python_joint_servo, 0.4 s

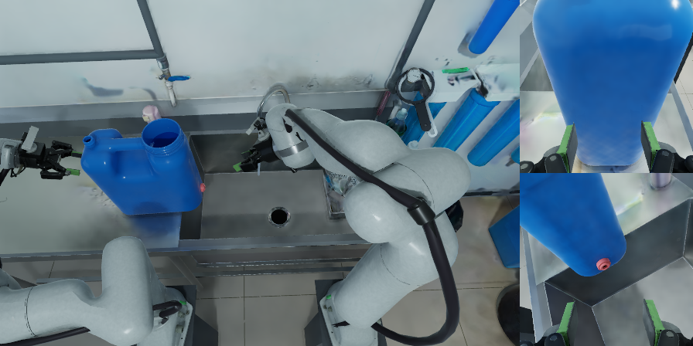R joints 44 -2 -17 -142 86 140 -103, 441 37 224, 13 79 -60, 89 -36 -29, 65. L joints 105 81 -87 -89 16 77 97, 433 578 261, 2 -92 -39, -100 -4 4, 66. Camera -184 -32 1149, 53 0 -85, -3 -100 -2
right.servo_j([0.773, -0.042, -0.302, -2.474, 1.506, 2.451, -1.804])
right.gripper.move(0.065)
left.servo_j([1.838, 1.415, -1.516, -1.557, 0.285, 1.346, 1.699])
left.gripper.move(0.066)

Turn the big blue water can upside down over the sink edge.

right.servo_j([0.763, 0.135, -0.311, -2.400, 1.785, 2.231, -2.186])
right.gripper.move(0.066)
left.servo_j([1.795, 1.545, -1.360, -1.494, 0.157, 1.333, 1.830])
